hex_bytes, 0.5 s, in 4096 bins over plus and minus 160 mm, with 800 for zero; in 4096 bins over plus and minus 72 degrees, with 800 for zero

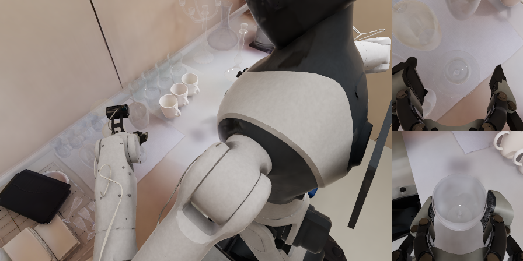R 148 698 680, -79 42 -44, -49 0 87, 70. L -233 666 480, -14 71 69, 98 0 20, 94. Camera 815, 0 79 61, 100 0 0

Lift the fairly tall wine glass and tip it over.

A1884F8027D47CE9869DA8F58126FA7C58047AA36F
